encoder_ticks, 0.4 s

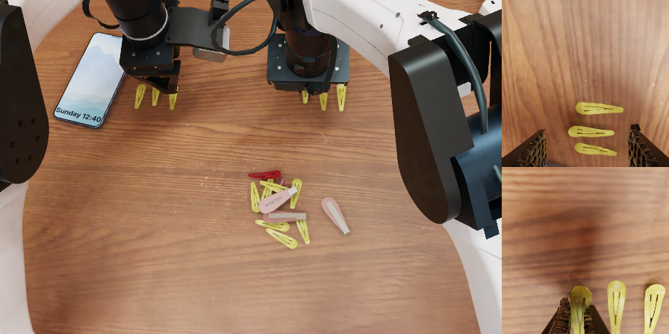R joints 27 137 111 -57 5 28, 451 -32 24, 18 0 -98, 1 -100 0, 11. L joints -9 130 107 -62 3 77, 448 157 58, 7 -8 -99, -100 -4 -7, 51. Camera -6 -24 699, 44 8 -90, 7 -100 -6
2357,3606,3315,1394,2100,2370,11,1941,3522,3269,1339,2084,2926,51

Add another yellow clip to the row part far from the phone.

2358,3615,3316,1384,2096,2366,0,1941,3522,3269,1339,2084,2926,50
